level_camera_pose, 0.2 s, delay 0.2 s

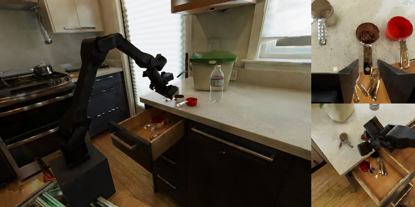R 50 304 774, 45 85 28, 54 -1 -84, 36. Camera 351, -3 40 92, 100 7 0
R512576443545585528554499416036

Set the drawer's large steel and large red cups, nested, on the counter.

R500582435529587541583498445031
